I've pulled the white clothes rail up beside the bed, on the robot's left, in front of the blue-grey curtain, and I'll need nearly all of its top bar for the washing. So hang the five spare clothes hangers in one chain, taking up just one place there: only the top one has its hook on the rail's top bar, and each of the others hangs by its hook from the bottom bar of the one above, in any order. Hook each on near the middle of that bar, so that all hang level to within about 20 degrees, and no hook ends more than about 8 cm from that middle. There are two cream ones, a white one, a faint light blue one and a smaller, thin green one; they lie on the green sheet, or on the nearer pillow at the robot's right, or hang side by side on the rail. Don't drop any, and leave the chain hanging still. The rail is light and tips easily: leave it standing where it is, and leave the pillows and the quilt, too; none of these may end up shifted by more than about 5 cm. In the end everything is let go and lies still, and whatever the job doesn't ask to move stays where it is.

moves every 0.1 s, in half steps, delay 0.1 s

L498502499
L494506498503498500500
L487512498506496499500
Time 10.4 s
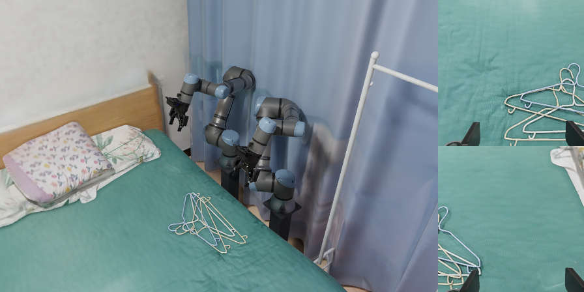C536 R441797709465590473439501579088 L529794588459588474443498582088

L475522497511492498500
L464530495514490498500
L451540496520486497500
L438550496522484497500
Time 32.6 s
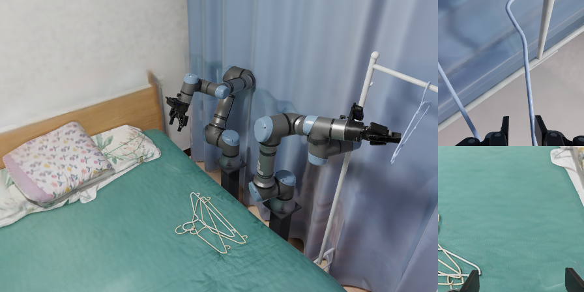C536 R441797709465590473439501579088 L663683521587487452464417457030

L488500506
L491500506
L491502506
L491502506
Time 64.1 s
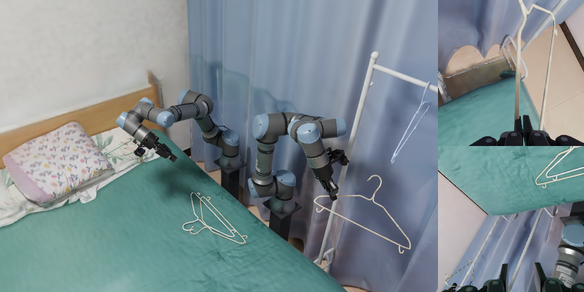C536 R453780615579555471505541591030 L623756523544589486519476405005

L638466522543516465495
L607472520535512473495
L578478516527508480495
L550486510517506487495
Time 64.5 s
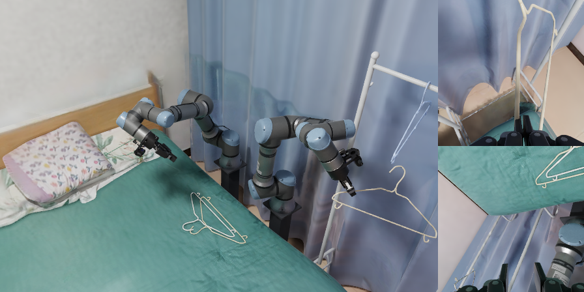C536 R453780615579555471505541591030 L640753526557582498509491401005

L530490507510504493495
L515494504505502496495
L509496502
L504498501
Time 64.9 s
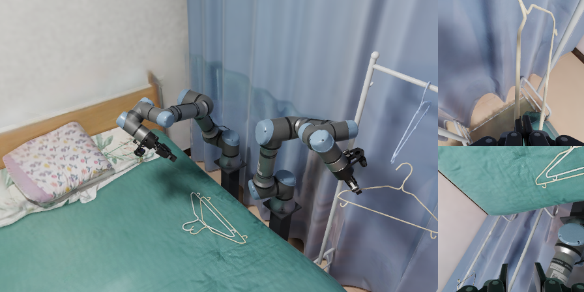C536 R453780615579555471505541591030 L644751527560580501507496400005

hold
L517484510506502495495
L552448534520508483495
L598394570539516467495
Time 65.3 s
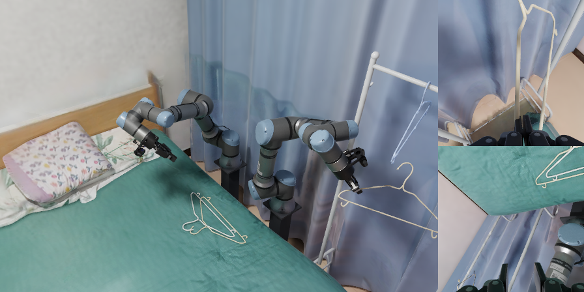C536 R453780615579555471505541591030 L645751527561579502507497400005

L634340604560522452495
L652302630576524444495
L621336609563518455495
L605338607564514460495
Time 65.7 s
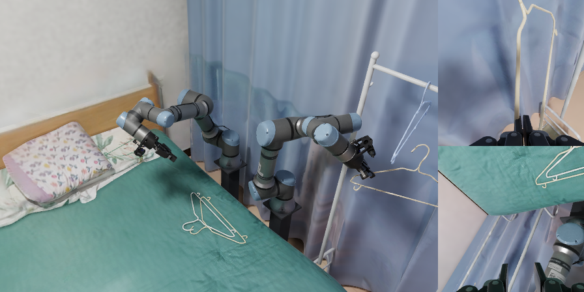C536 R453780615579555471505541591030 L660735538574566512500518402005

L576370586553508469495
L552408561537504480495
L531440538524502488495
L517468520513502492495
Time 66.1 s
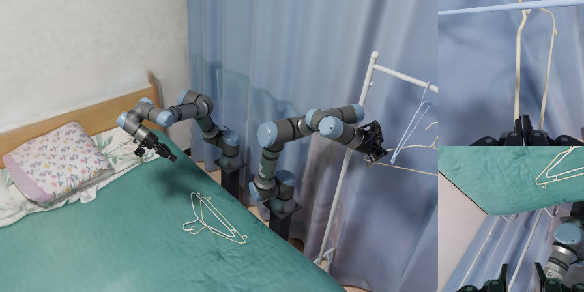C536 R453780615579555471505541591030 L670718549583551522500540408005

L507484510505500496495
L504494505
L500496503
hold
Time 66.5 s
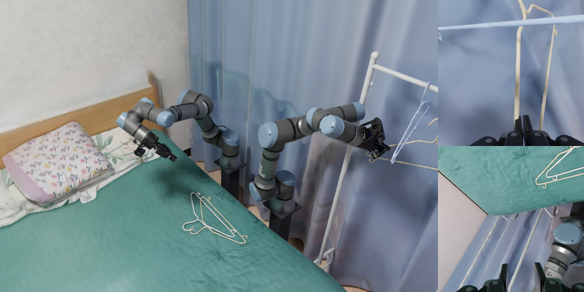C536 R453780615579555471505541591030 L672715550584548524500543410005

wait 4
L490500503
L480500507
L470498510503502500495
L460496513
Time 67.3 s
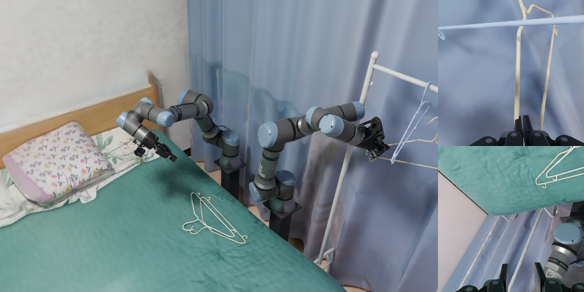C536 R453780615579555471505541591030 L671715551584548524501543410005

L458496513
L455496514
L455498514
L455500514
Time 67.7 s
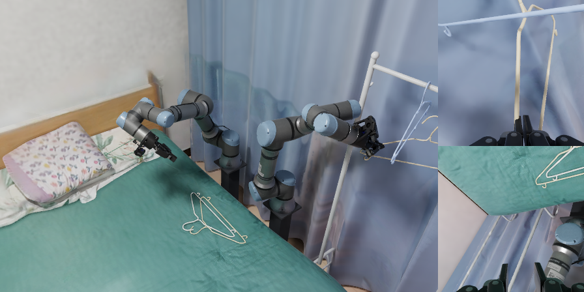C536 R453780615579555471505541591030 L666715553584548524500544410005

L455504514
L455508514
L456514512
L459522512
